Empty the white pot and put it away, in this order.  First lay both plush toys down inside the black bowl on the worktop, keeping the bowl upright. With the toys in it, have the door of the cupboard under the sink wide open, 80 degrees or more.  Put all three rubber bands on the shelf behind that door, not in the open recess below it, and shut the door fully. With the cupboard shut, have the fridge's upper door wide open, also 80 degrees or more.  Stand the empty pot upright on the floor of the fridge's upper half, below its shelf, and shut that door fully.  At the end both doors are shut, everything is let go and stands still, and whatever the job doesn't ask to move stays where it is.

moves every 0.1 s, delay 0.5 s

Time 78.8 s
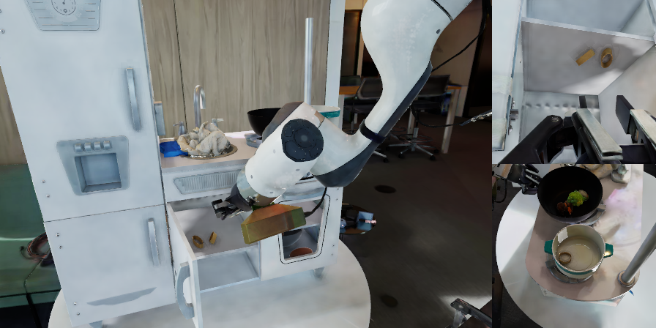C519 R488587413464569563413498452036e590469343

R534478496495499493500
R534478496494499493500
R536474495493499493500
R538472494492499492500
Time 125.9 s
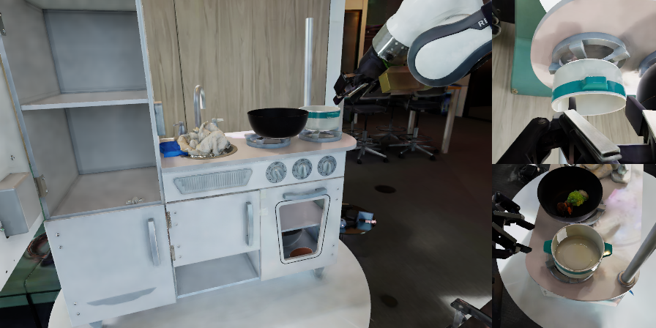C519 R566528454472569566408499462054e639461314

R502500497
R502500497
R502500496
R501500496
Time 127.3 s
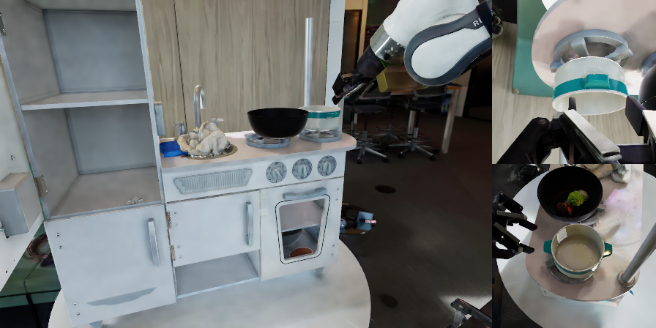C519 R566528455473570566407500462054e639461315

R498511507
R497518511
R495524516
R493525518
R492524519
R491521518
R492517518
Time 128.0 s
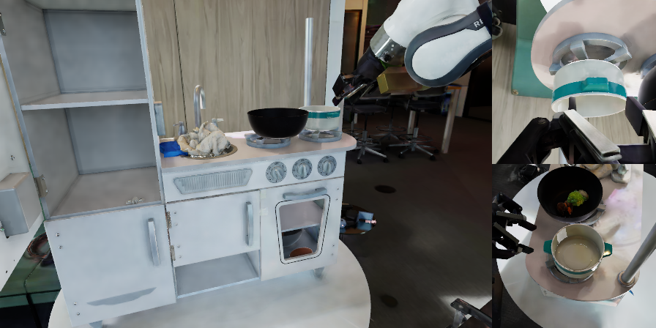C519 R566529454473570566407500462054e638461315

R494510515
R495505513
R496500512503499500460
R496498511503499501460
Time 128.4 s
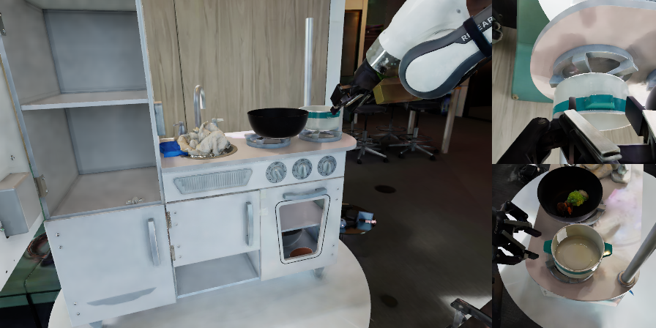C519 R565536457473571565407500462054e634460319

R496498511502500501460
R496498511502500501460
R497499509502500500467
R497500507502500500472
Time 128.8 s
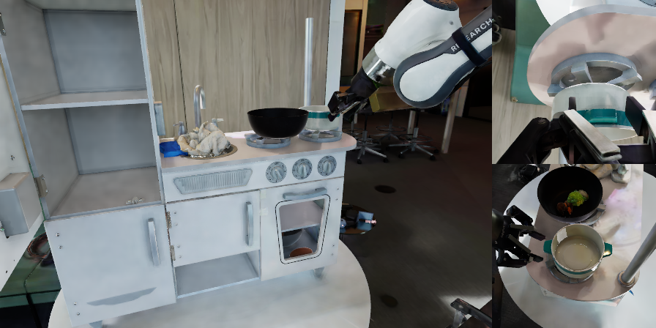C519 R564540458473571565407500462053e631460322

R498500505501500500472
R500500503500500500472
hold
hold
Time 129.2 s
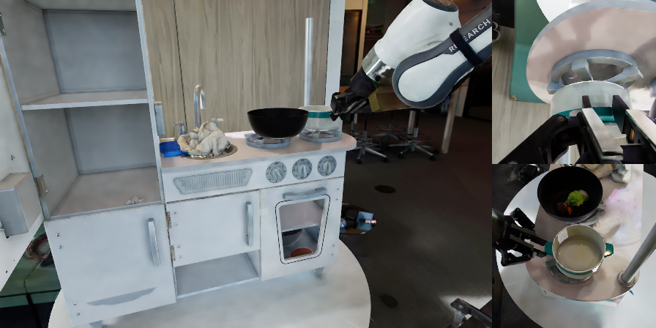C519 R564539459472570565408500462028e631460323

R501499498
R500500498
R500493497
R500486497
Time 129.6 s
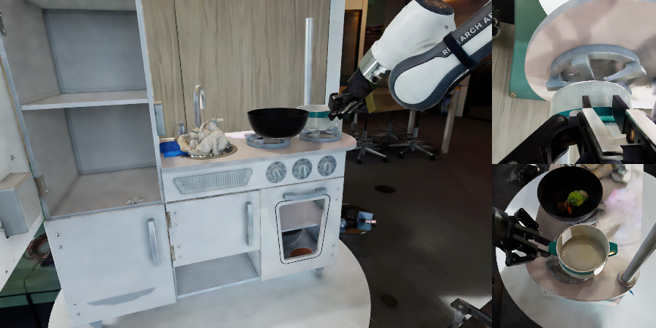C519 R563539461472570566408500461028e629460324

R503476497
R505467495
R508458492
R511451490
R510455488
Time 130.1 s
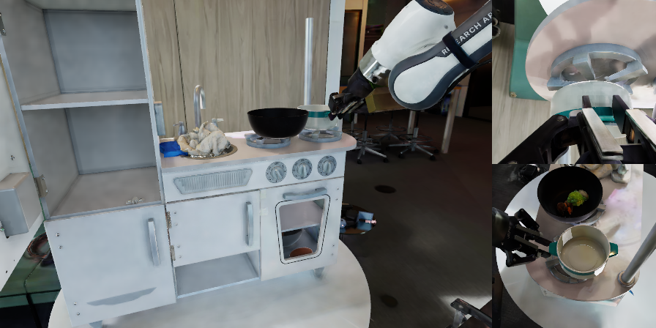C519 R563539462472569567408500461028e630460324

R509461488
R505475488
R502487490
R500494492
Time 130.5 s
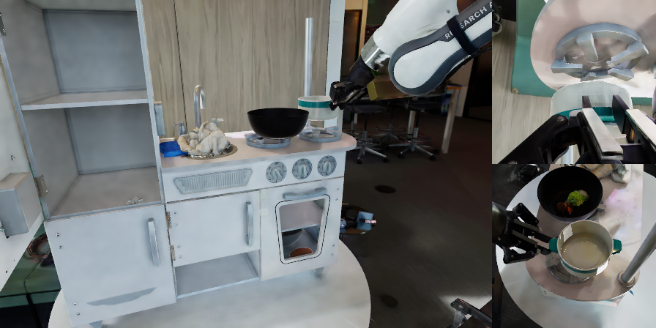C519 R565529463473569567408500462028e633460321

R500498493
R500498493
R500498494
R501497495
